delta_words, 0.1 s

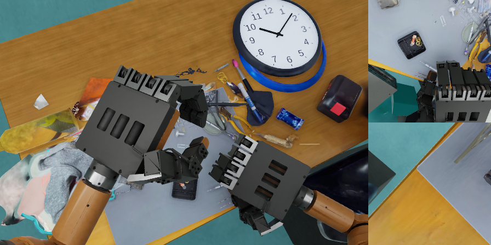R 182 747 99, -7 99 14, 45 16 -88, 19, tips -97 -81 141, -85 -98 138, -60 -113 139, -38 -91 42, -18 -109 35. L 78 509 153, 72 70 -4, -7 13 99, 33, tips -96 78 145, -91 108 145, -68 126 143, -37 90 42, -19 109 35. Camera 760, 9 95 30, 100 -10 0

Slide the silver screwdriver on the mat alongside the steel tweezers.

R up 8 close 1t500499499i500500500r500500500l500500500 L right 0 close 1t500500500i500500500m500500499r500500501l500500500
